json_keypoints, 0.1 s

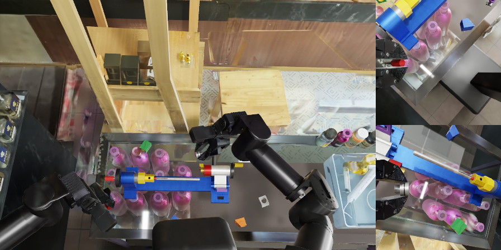R 450 -51 119, -14 38 -91, 94 33 -1, 25. L 241 267 154, -2 -15 -99, -67 73 -10, 13. Camera 52 12 1342, 39 -1 -92, 2 -100 2
{"right": {"points": [466.7, -96.2, 229.1, 428.5, -58.1, 119.7, 470.7, -43.1, 119.3]}, "left": {"points": [243.0, 285.0, 272.5, 229.4, 279.0, 152.2, 251.8, 254.5, 155.5]}}

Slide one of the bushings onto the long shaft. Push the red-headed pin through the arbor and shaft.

{"right": {"points": [443.1, -109.7, 229.4, 417.0, -61.9, 122.0, 436.3, -56.9, 121.4]}, "left": {"points": [262.3, 284.9, 292.4, 249.2, 264.6, 174.4, 263.1, 250.5, 177.0]}}
